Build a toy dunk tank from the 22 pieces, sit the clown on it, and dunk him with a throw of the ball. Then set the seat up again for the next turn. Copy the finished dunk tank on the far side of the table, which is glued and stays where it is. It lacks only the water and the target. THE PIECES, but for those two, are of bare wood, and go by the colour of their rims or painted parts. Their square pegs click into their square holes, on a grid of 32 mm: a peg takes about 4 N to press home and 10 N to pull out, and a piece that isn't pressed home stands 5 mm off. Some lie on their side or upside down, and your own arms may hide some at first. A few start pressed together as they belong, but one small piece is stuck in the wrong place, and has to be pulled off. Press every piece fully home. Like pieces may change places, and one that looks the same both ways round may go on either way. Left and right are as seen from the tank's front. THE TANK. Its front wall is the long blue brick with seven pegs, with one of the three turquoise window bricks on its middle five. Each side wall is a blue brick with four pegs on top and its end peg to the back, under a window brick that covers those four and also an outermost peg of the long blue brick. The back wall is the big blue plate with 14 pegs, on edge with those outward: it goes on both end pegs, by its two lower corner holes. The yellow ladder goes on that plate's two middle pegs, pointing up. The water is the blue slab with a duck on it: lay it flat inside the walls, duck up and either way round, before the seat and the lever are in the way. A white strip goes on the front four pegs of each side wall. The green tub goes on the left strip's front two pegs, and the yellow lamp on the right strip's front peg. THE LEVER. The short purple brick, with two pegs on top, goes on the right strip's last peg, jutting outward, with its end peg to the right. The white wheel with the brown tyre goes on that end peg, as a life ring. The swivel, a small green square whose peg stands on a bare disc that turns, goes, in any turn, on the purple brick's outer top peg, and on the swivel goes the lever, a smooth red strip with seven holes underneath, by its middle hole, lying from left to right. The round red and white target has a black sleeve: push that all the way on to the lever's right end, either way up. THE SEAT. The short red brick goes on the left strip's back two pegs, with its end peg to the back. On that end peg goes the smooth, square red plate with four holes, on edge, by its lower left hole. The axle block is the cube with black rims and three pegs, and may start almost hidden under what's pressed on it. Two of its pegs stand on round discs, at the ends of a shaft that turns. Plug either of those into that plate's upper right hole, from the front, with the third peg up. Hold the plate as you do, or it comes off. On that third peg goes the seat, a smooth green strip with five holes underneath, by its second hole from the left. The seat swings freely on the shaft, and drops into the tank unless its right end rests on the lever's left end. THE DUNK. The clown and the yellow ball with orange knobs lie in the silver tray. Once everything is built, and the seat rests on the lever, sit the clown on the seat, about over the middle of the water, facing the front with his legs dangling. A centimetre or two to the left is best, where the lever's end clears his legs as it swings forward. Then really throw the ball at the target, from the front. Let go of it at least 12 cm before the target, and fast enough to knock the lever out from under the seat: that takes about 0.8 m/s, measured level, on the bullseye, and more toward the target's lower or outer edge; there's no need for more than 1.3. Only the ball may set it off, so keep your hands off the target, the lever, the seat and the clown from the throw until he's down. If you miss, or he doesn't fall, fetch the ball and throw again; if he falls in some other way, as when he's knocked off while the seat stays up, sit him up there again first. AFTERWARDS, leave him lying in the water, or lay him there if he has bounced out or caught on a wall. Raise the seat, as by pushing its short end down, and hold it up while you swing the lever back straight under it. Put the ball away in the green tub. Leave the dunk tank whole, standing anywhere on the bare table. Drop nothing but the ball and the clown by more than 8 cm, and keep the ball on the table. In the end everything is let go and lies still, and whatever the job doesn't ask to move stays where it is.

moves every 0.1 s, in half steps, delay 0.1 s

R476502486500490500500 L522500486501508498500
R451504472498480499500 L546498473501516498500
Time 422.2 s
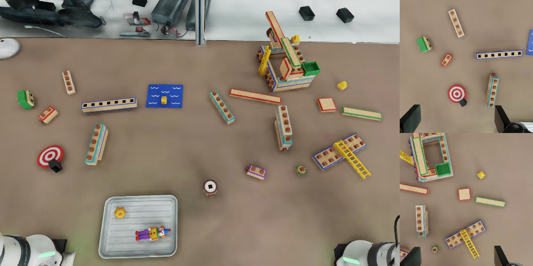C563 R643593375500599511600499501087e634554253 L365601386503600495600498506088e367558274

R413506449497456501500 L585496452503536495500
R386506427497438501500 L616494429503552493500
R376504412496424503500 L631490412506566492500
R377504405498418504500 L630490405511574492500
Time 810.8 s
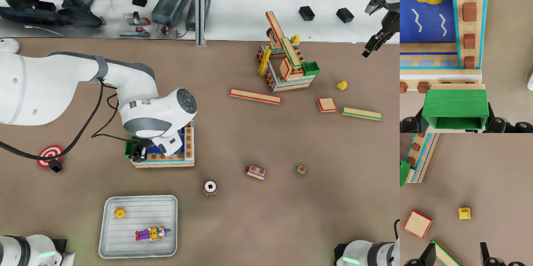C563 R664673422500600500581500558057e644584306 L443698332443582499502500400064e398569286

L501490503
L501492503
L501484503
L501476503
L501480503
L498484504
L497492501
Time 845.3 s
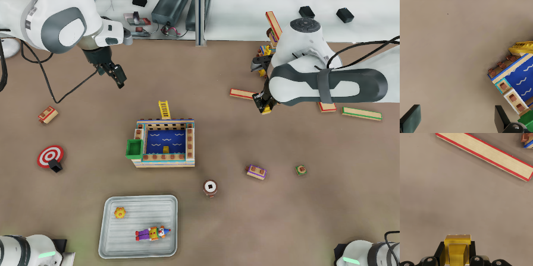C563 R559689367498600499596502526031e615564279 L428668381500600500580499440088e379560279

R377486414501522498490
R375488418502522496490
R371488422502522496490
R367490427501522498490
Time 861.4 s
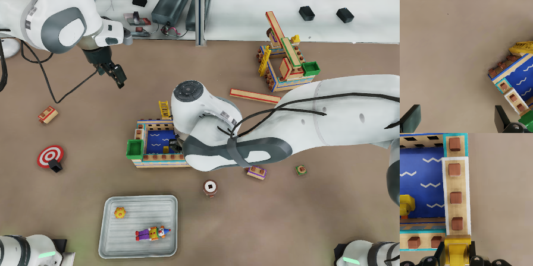C563 R494704330499600497600501501031e588579282 L428668381500600500580499440088e379560279

R502504496
R502504496
R502504496
R502504496
R501502498
R501502498500500500524
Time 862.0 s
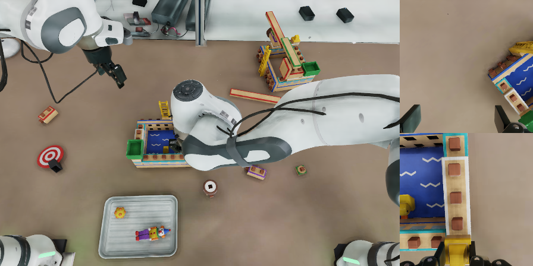C563 R494704330499600497600501501031e587580282 L428668381500600500580499440088e379560279

R501502498500500500524
R501502498500500500524
R497498501502500501516
R492486507505500504500
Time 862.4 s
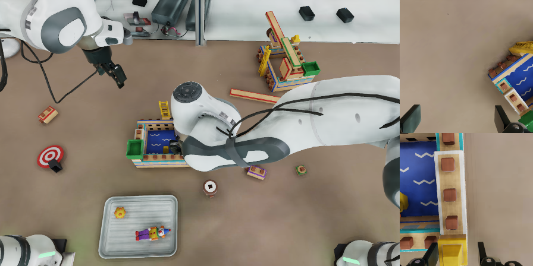C563 R495706328501600495600499501053e587580283 L428668381500600500580499440088e379560279

R489478510506500505500
R489478510506500505500
R489478510506500505500
R489478510506500505500
R489478510506500505500
R491478509505500504500
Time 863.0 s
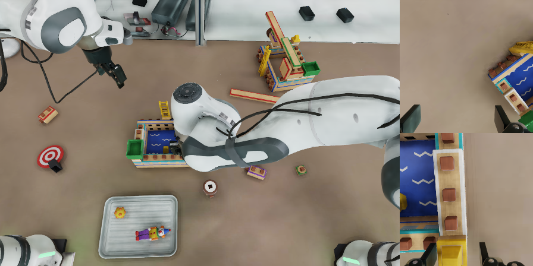C563 R495707328501600495600499501055e587581283 L428668381500600500580499440088e379560279

R495480506
R499484502
R502488501
R502490501
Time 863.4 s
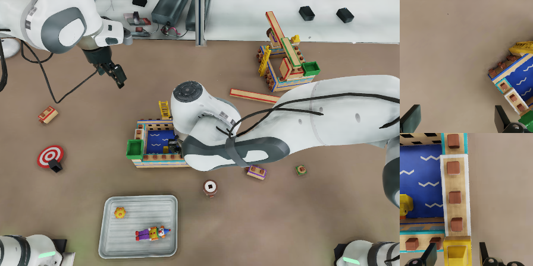C563 R494705329499600496600501501055e587580283 L428668381500600500580499440088e379560279

R502490501
R502490501
R502490501
R502490501
R503492499
R503494499
R505498498
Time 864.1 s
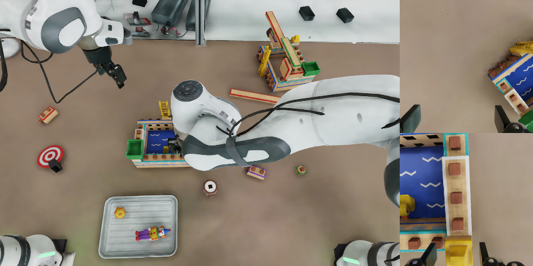C563 R494704330499600496600501501055e587580282 L428668381500600500580499440088e379560279

R505500498
R506502496
R506502496
R506502496
R506502496
R506502496
R506502496
R505500498
R504500497
hold
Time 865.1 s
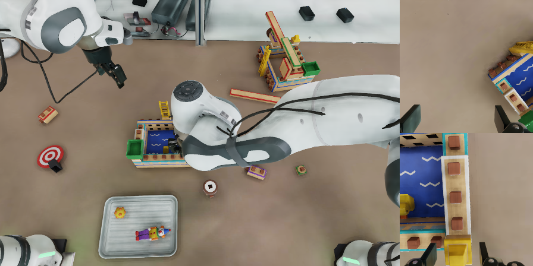C563 R494704329499600496600501501055e587580282 L428668381500600500580499440088e379560279

hold
R502472501
R501444503
R536428495502488501500
R570420487500478500500
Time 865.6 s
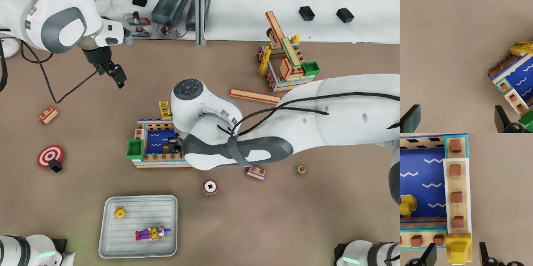C563 R494701330499600497600501502055e589578281 L428668381500600500580499440088e379560279

R616444476500456500500
R649468467498438499500
R658488463500426500500
R653500463501420503500
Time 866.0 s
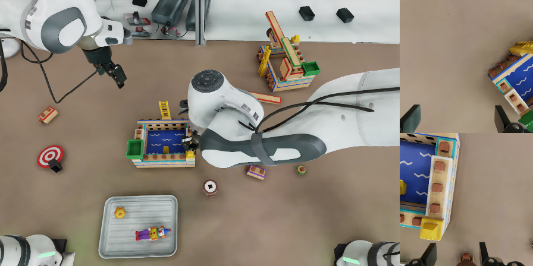C563 R509693329500600498597500525055e598569275 L428668381500600500580499440088e379560279

R643502462501418503500
R635500463503418504500
R633498464503418504500
R634496467503418504500
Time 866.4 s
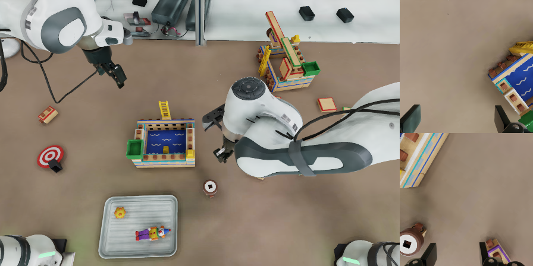C563 R531695324501600498578500563055e609561267 L428668381500600500580499440088e379560279

R635496468503424504500
R635494469505428504500
R609508477505448503500
R582522482505464503500
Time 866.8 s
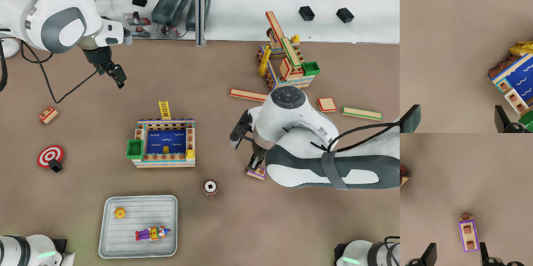C563 R552696320501600498548501588055e617556257 L428668381500600500580499440088e379560279

R543530490505480503500
R512536497503490504500
R496524505501494503500
R489514510
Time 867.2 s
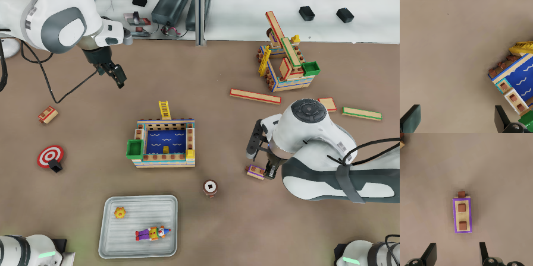C563 R561701316501600500539499592055e620555253 L428668381500600500580499440088e379560279

R485508513
R484506515
R484506515
R484506515
R484506515
R484506515
R487506514
